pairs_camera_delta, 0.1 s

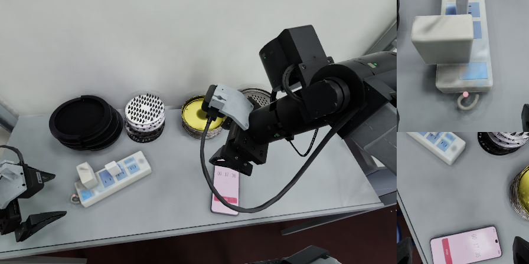R 46 20 398, -58 30 76, 31 -78 55, 85. L -336 146 467, 55 6 83, 55 73 -42, 98. Camera 561, 6 -54 -84

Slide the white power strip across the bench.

R: position x=-1 y=-1 z=-2 rotation rx=+0.3 ry=-0.5 rz=+0.0 grip=-1 | L: position x=+6 y=+2 z=-3 rotation rx=-1.0 ry=+1.4 rz=-0.9
